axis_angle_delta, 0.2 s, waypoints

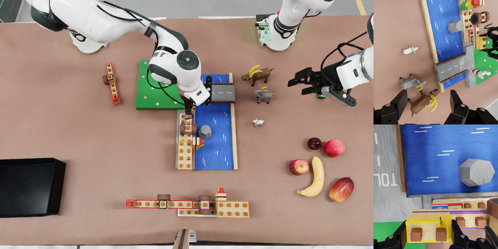R 436 31 115, 0 1 -100, 100 -5 0, 64. L 468 417 332, -19 -44 -88, -21 -85 47, 68. Camera 855 34 1047, -33 -1 -94, 0 100 -2

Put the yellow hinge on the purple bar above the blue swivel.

right position: -0.2 0.0 -0.4; rotation: -0.76 0.21 0.62 0.3; gripper: 2.3
left position: 0.0 0.1 0.0; rotation: 0.24 -0.61 0.75 0.3; gripper: 6.7
